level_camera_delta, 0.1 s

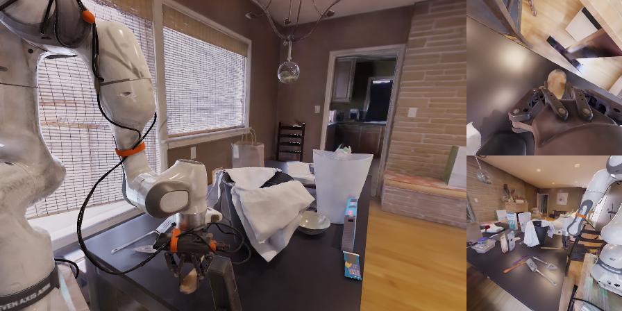R -114 488 548, -1 100 -9, -100 0 9, 47. Camera 537, 0 21 98, 100 -2 0

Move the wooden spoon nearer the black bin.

R501502502500500500460
